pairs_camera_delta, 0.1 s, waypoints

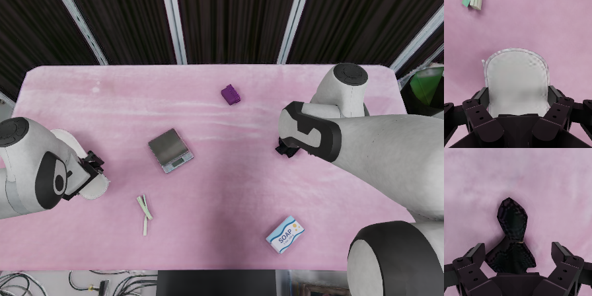R 262 -28 871, 0 38 93, 24 90 -36, 85. L -388 96 809, -1 38 92, -67 68 -29, 75. Camera 861, 0 -38 -93

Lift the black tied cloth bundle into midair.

R: rotation rx=+0.0 ry=+0.1 rz=+0.7 | L: position x=-82 y=+19 z=-5 rotation rx=+0.0 ry=+11.8 rz=+27.9 grip=-2
